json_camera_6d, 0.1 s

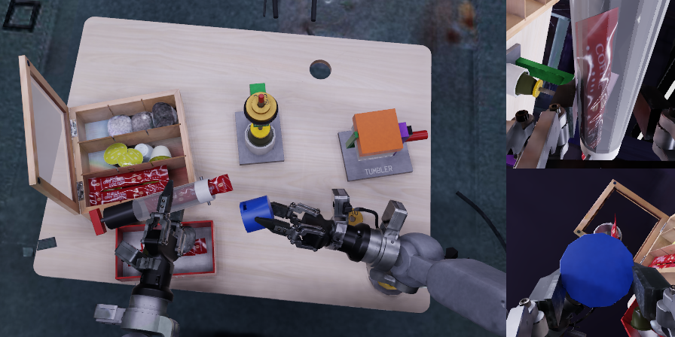R 12 77 982, -95 -29 -14, -1 -40 91, 54. L -138 39 1004, 15 -92 36, -28 -39 -88, 40. Camera 1165, 0 -29 -96
{"right": {"position": [0.012, 0.077, 0.982], "rotation": [0.319, -0.867, -0.382, -0.007, -0.405, 0.914], "gripper": 0.054}, "left": {"position": [-0.138, 0.039, 1.004], "rotation": [-0.948, -0.030, 0.316, -0.280, -0.388, -0.878], "gripper": 0.040}}

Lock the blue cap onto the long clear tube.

{"right": {"position": [0.008, 0.044, 0.983], "rotation": [0.360, -0.892, -0.275, -0.049, -0.313, 0.949], "gripper": 0.012}, "left": {"position": [-0.138, 0.039, 1.004], "rotation": [-0.949, -0.029, 0.315, -0.280, -0.388, -0.878], "gripper": 0.000}}
